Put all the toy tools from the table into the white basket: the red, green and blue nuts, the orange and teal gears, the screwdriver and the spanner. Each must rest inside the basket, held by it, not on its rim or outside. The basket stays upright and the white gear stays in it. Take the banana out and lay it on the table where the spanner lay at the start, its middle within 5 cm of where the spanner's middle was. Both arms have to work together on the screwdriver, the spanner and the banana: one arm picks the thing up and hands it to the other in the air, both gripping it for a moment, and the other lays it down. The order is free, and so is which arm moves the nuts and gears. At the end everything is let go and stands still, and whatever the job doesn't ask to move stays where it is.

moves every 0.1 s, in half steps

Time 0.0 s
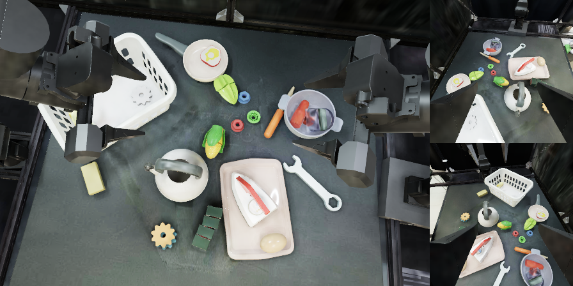C574 R533601289425564519525501597087 L476607293575566503503502400086

R498522498495502494500
R496582496484508482500
R503656492472518463500
R524714483462528448500
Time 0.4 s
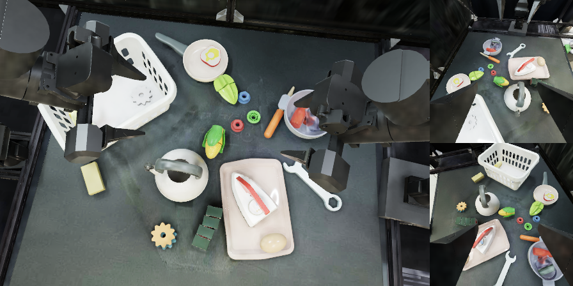C574 R534622287439578515534508593086 L476607293575566503503502400086

R555736474461536440500
R587730470467540437500
R605696468475538442500
R602644473483532454500
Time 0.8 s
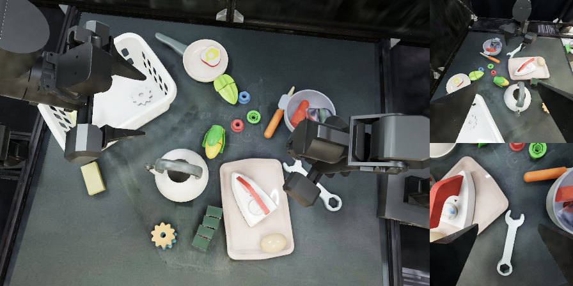C574 R552664281479598508561507579086 L476607293575566503503502400086

R570584482491522471500
R532532494496508486500
R506506499
hold
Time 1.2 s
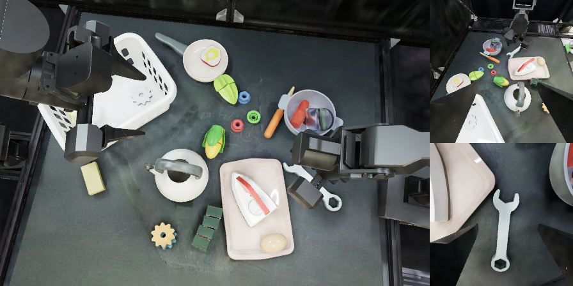C574 R559671280489599506566503575086 L476607293575566503503502400086

hold
hold
R496506500500504500460 L509496493499502488475
R496512498500508498460 L518494484500504478475
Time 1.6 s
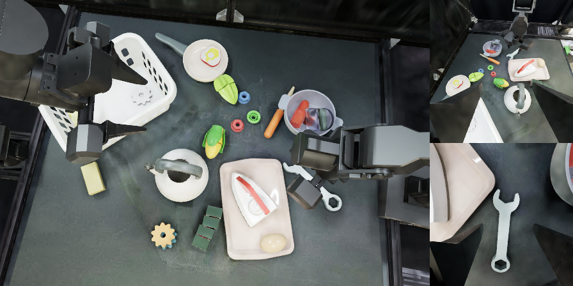C574 R559672280490599506567502574061 L478607293578562503502502400062

R498510498500508498469 L516496484500504482488
R498510498502508498491 L515492486498504482509
R496514498502508496508 L518490484497506476500
R498512498500506498500 L515492486498504480500
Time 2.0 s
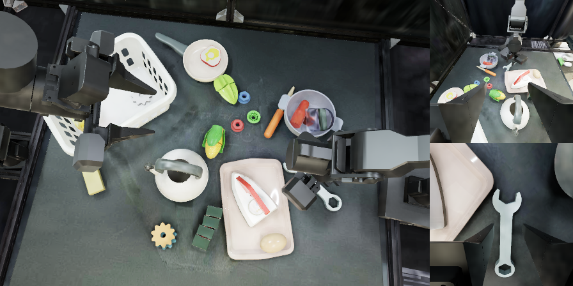C574 R558674279492599507571500570040 L481605290586550500499501400059

R498510500 L514494484500504480500
R498510500 L518492482499504476500
R500508500 L516496484498504482500
R500510500 L515492486498504482500
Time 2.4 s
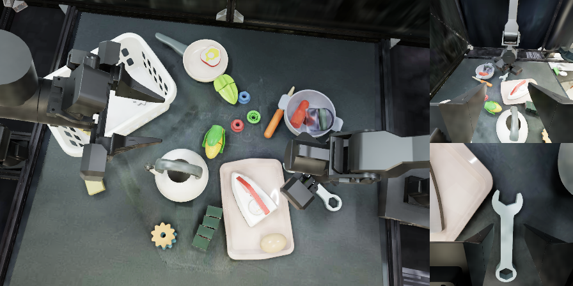C574 R558676279492599507572501569040 L484604286592538497497500400059

R498512498 L518490484497506476500
R498508498 L515494486500504480500
R500506500 L515494486500504482500
R500506500 L516492482500504478500
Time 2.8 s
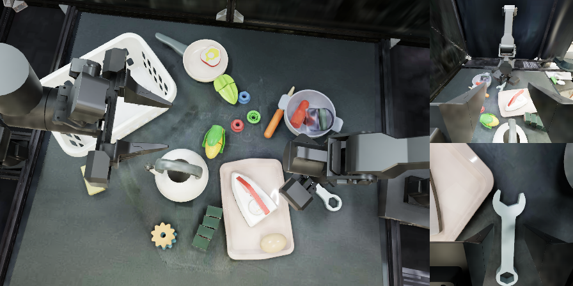C574 R557677279492599507572501570040 L488603284597525494494500400059

R500504500 L515492486498504480500
R500502500500500500460 L513496487498504484500
R500502500500500500460 L515496486498504482500
R500500500500500500475 L516496484500504482500
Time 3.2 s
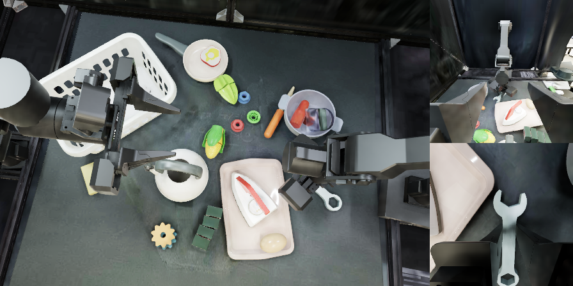C574 R557678279492599507572501570016 L490602281599513492492500400059

R502500500500500498484 L509496491499502488500
R500492500500500500484 L504492498
R502484502500500500484 L500490500
R502480502 L500484500
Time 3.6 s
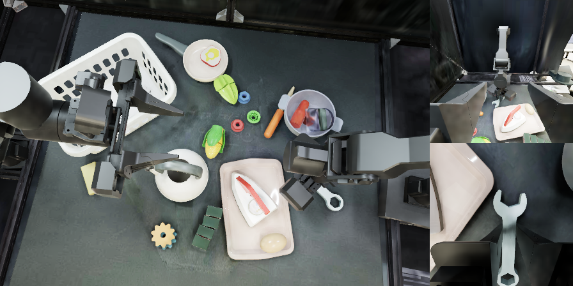C574 R558676279492599507572500570016 L491600280599508491491500400059

R500480502 L500484500
R500476504503498506490 L498482500
R503472506505496511490 L498480500
R503470506506494513490 L500480500
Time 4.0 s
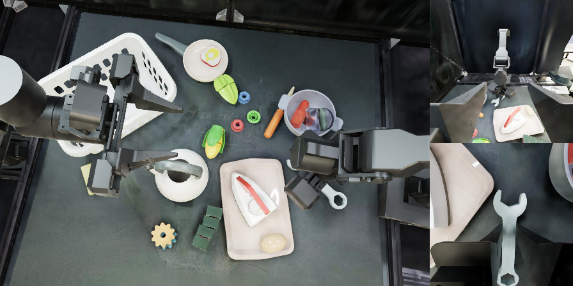C574 R558671280487599509571503571016 L491597280599508491491500400059

R500482502503496508490 L500486500
R500494500 L500494500
hold
hold
R494498501500500504490
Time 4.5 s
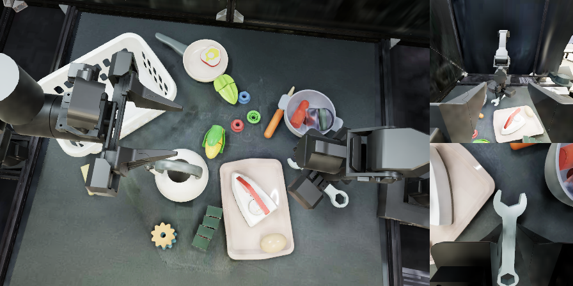C574 R558670280485598510569504572016 L491596280599508491491500400059

R480492502501496510490
R458486505504492518490
R436474505507488525490
R418462507508484535490
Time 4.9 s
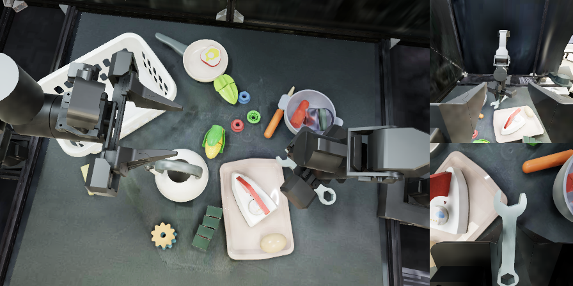C574 R549666281471595511564511576016 L491596280599508491491500400059

R408450506511482541490
R398436505513480547490
R394418504518480552490
R394402506520478556490
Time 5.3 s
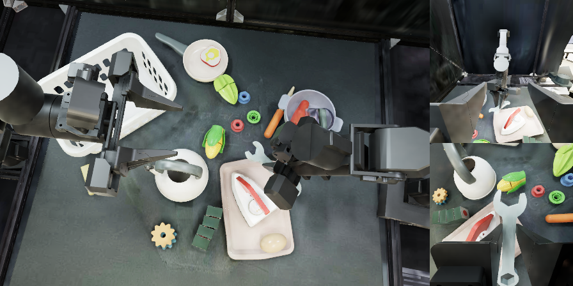C574 R528653282440579513547522585016 L491596280599508491491500400059

R398386503523478558490
R405374500525480558490
R419364499527482557490
R433360495529484557490
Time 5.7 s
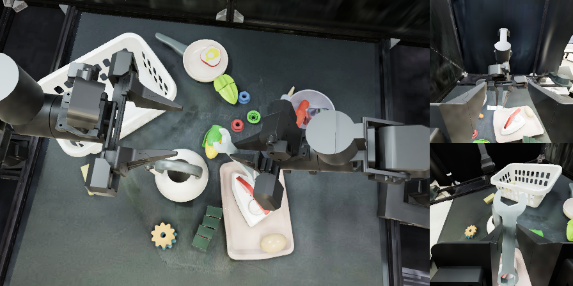C574 R511632282415551514528522594016 L491596280599508491491500400059

R447358494529488557490
R463360494528490553490
R477368493526492549490
R487380491523494546490
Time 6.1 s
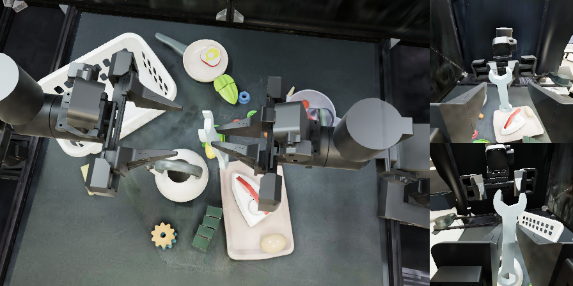C574 R502602281401510512513510599016 L491596280599508491491500400059

R495398491521496540490
R501416494518498532490
R504438496513500523490
R504462496508500513490
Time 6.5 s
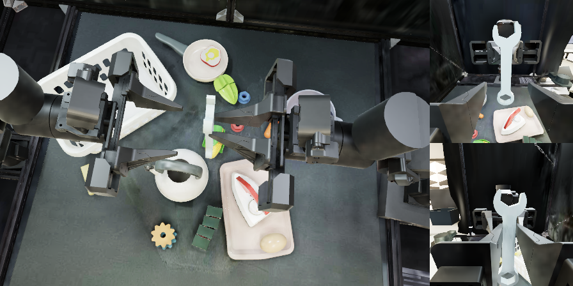C574 R501587279401488510510502600016 L491596280599508491491500400059

R502484500
R500496500
hold
hold
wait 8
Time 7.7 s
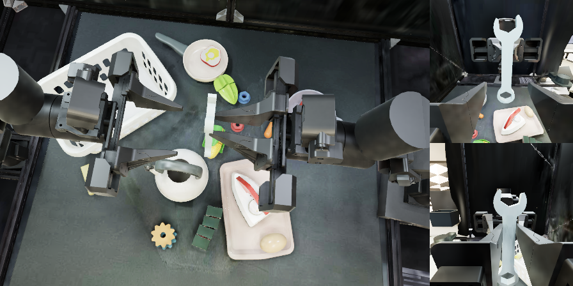C574 R501586279401487510510501600016 L491596280599508491491500400059

L512500499500500500483
L524498495500502500483
L530502497500500500493
L530502497500500500509
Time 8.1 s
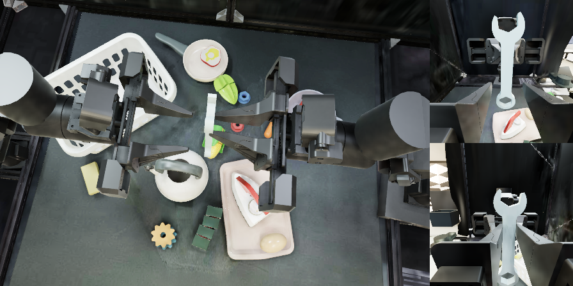C574 R501586279401487510510501600016 L496596279599508490490500400043

L530502497
L526502497
L518502500
L516502500
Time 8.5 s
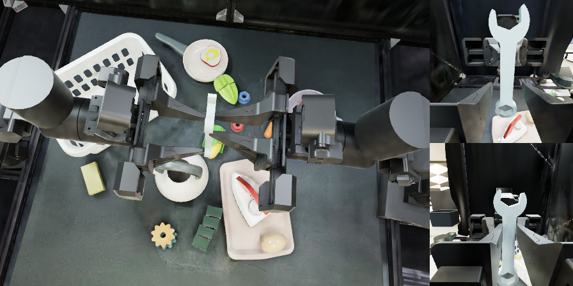C574 R501586279401487510510501600016 L500596279599508490490500401042

L518502498
L514500498
L510500499
L508502499
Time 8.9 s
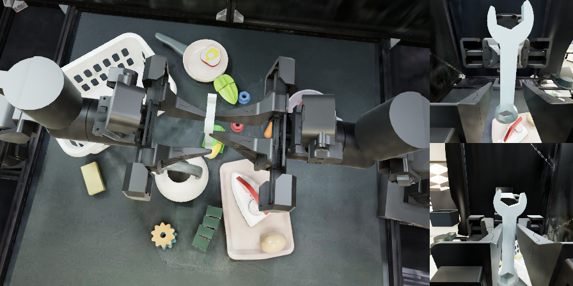C574 R501586279401487510510501600016 L503596278599508490490500401042

L506504499498500500460
L502502500498500500460
L500500500500500500473
L500502500500500502484
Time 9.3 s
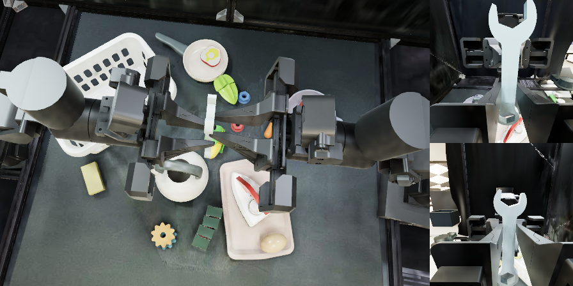C574 R501586279401487509509501600016 L503596279599508490490499400016

L500502500500500502484
L500502500500500500484
hold
hold
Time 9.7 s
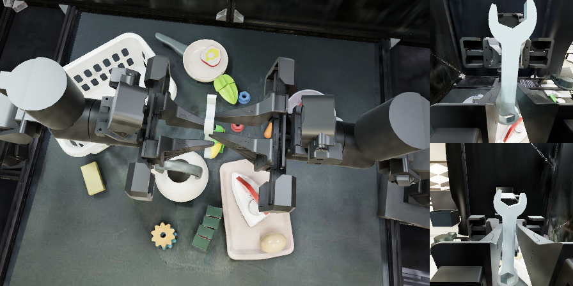C574 R501586279401487509509501600016 L503596279599508490490499400016

hold
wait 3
R500498500498500500523
R500500500500500500523
R500500500500500500521
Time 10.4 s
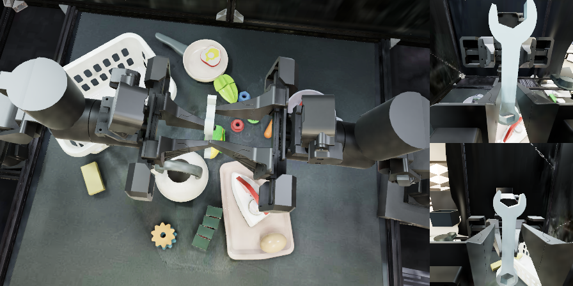C574 R501586279401487509509501600038 L503596278599508490490499400016

hold
hold
hold
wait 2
R510492499500500500522 L492492501
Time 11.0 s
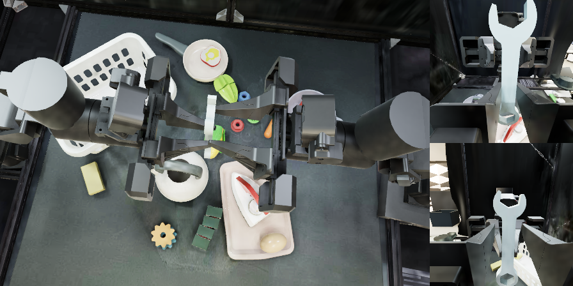C574 R501586279401487509509501600044 L503596279599508490490499400016

R518484498500500500522 L482484502
R522480498500500500511 L476478503
R524482497 L476478503
R524482497 L476478503
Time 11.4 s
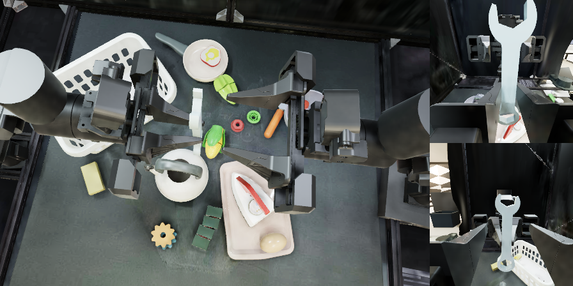C574 R506581279401486509509501600061 L499593279599508490490499400016

R514490498 L484486502
R504498500 L494492501
hold
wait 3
L499512512502498504490
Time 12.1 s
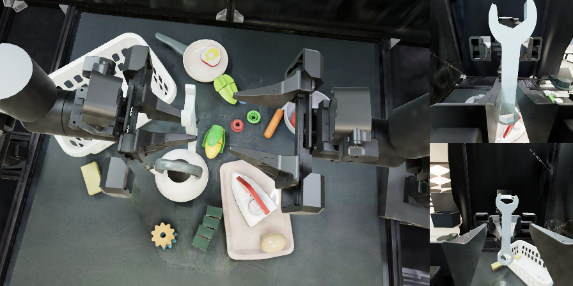C574 R507580278401487509509501600061 L497591279599508490490499400016

L497548543514492515490
L489598584526484531490
L473640616535480546490
L445666637539480560490
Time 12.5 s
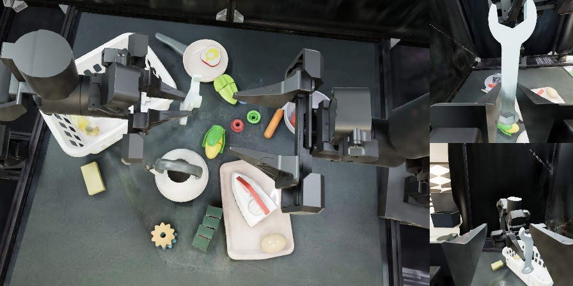C574 R507580278401487509509501600061 L493612298595532505499516401016

L413680641536484568490
L386680629528488571490
L367668605518492568490
L360648576507496564490
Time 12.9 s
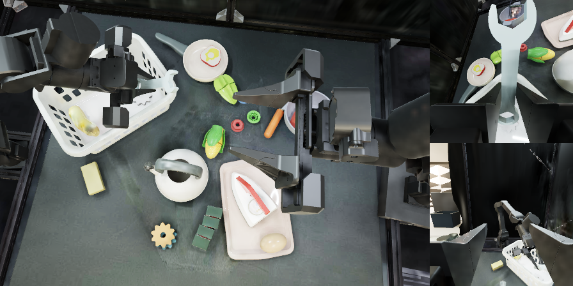C574 R507580278401487509509501600061 L473643320572566519496532405016

L371618549500498554490
L394588526496500541490
L435550509496502523490
L474520501497502508490
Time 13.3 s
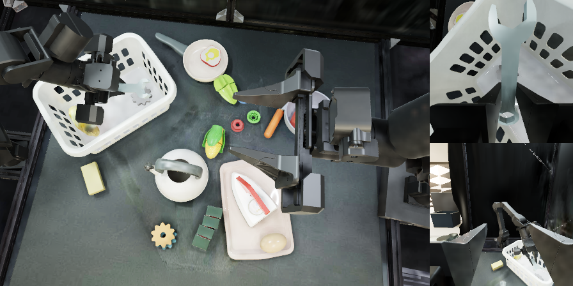C574 R507580278401487509509501600061 L451661327550585518486528405016

L496502500
hold
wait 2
L500508500501500510490
L500518502502500522490
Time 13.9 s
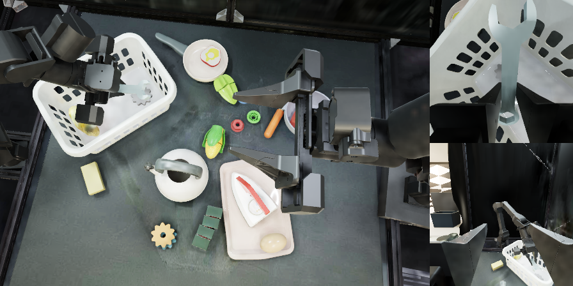C574 R507581278401487509509501600061 L451662327546587517485527405016

L500520504505500526490
L500520504505502526490
L500520504505502526490
L500522504503502528490
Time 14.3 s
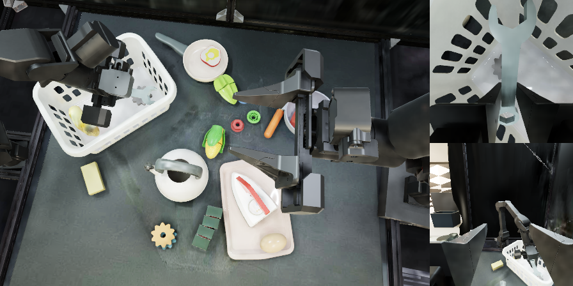C574 R507581278401487509509501600061 L451666327530593520478527406016

L498522504503500526490
L498520504503500526490
L501524506504502516490
L503528506
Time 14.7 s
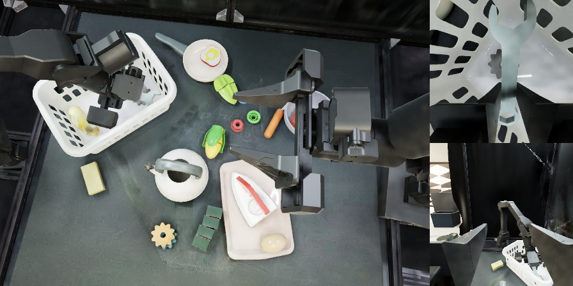C574 R507581278401487509509501600061 L451671328517596522474526407016

L502530504
L500518502
L500506500
hold
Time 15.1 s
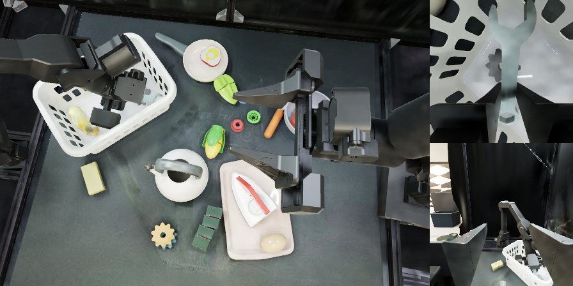C574 R507581278401487509509501600061 L451674329517596522474526407016

L498502500500498500516
L500500500500500500516
L500502500498500500516
hold
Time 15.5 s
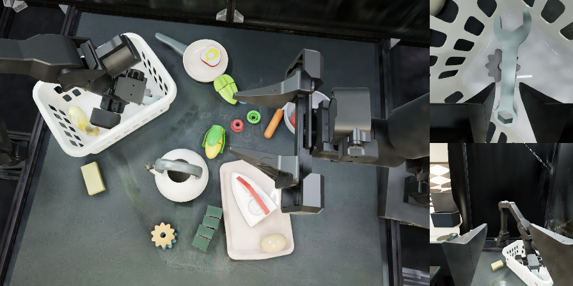C574 R507581278401487509509501600061 L451674329517596522474526407033

hold
hold
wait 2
L498492498
L496486496
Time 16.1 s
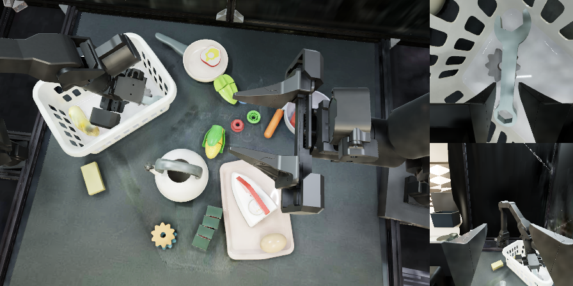C574 R507581278401487509509501600061 L451673328517596521474525407031

L496484496
L496484498500502500500
L494480499494514505515
L490478501489526507515
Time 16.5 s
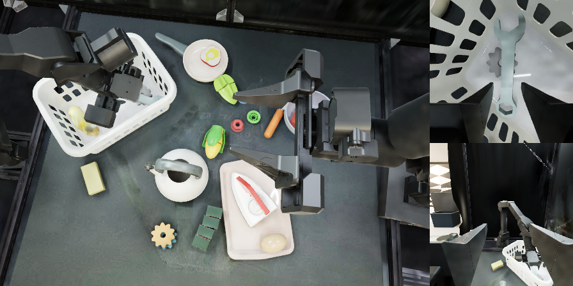C574 R507581278401487509509501600061 L450669328516597518469522408044

L490478501485532510506
L490482501485532510500
L490480503485532510500
L488480501485532510500
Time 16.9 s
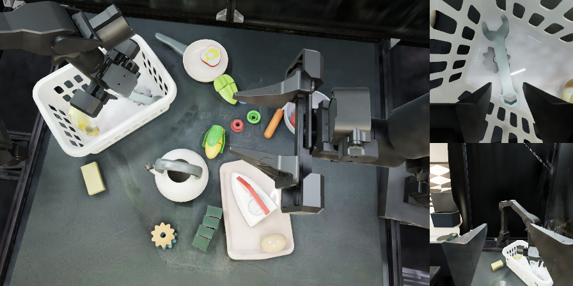C574 R507581278401487509509501600061 L448666329513599505450511414044

L490478501485530510500
L490480501485530510500
L490480503485530510500
L488480501485532510500
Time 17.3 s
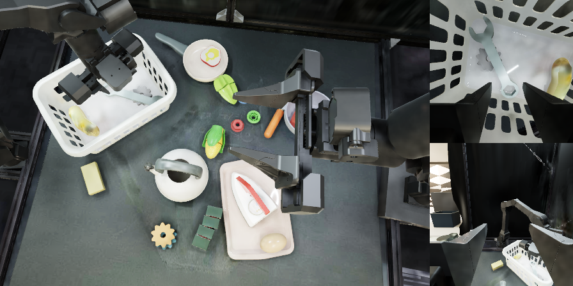C574 R507581278401487509509501600061 L446661329505599491431497428044

L492488501491520505500
L498496500496506500500
hold
hold
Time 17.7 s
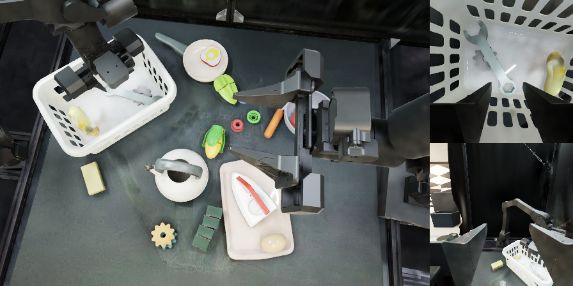C574 R507581278401487509509501600061 L445660329503599487427494432044

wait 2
L483516474489496513500
L442542416466486540500
L405552374451478566500
L413534391461480561500
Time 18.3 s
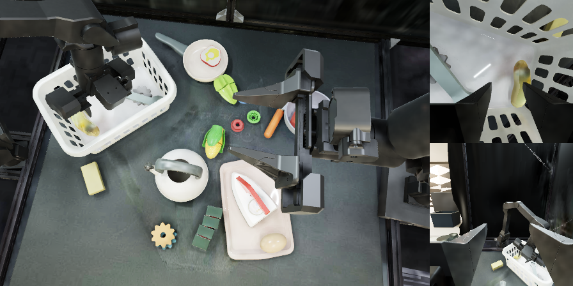C574 R507581278401487509509501600061 L433666313477591466441459431044

L458510450483490530500
L491500491497498506500
hold
hold
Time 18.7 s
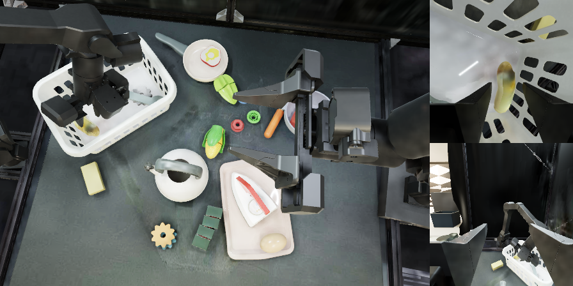C574 R507581278401487509509501600061 L430667309471588461446452431044

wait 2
L497510494505486506500
L493518489510474513500
L490522487512466519500
L493520489512466517500
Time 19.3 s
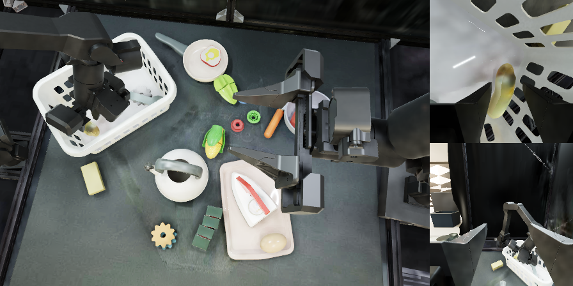C574 R507581278401487509509501600061 L429670307470588462463453420044

L493516491507478511500
L493514493505488508500
L493512495503492506500
L495512494502492504500
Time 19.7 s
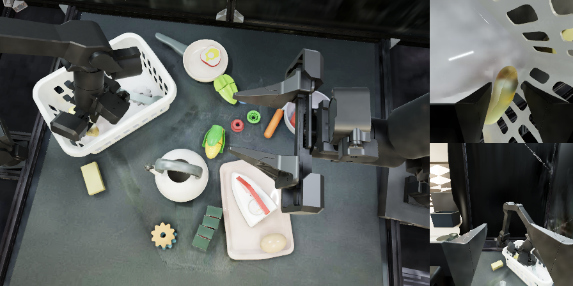C574 R507581278401487509509501600061 L428673306469587463473454415044

L496510496
L496508496
L500504498500498500465
L498502498500500502465
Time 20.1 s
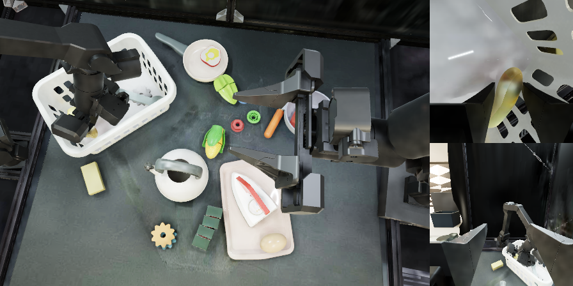C574 R507581278401487509509501600061 L427674306469588463474455415034

L500502498500500500476
L500500498500500500477
L498500498500500500477
L500500500500500500477
L500494500
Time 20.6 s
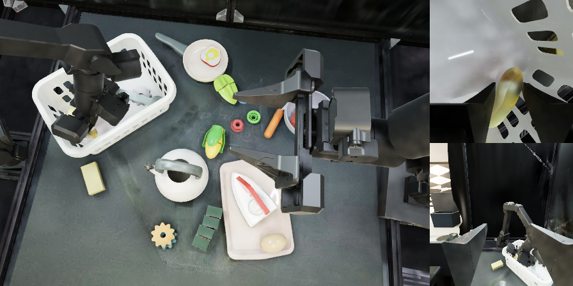C574 R507581278401487509509501600061 L427674305470588463474455415033

L502486502
L504484504
L505482506
L507480505509498489490
